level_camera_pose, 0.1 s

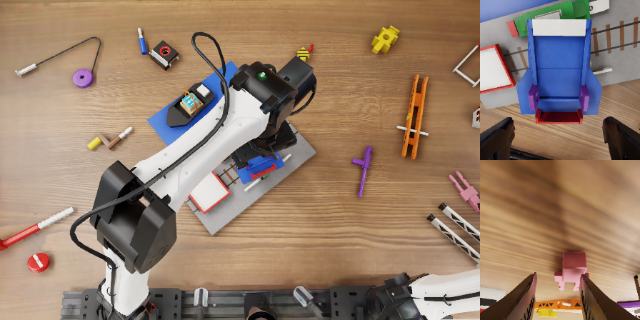R 531 860 179, -23 86 45, -87 3 -49, 34. L 27 741 259, -1 100 0, 90 0 43, 68. Camera 890, -1 95 31, 100 1 0
R633715295477586545413503451034 L507685315499600500590500543068

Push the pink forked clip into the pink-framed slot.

R629718295474587543414499450034
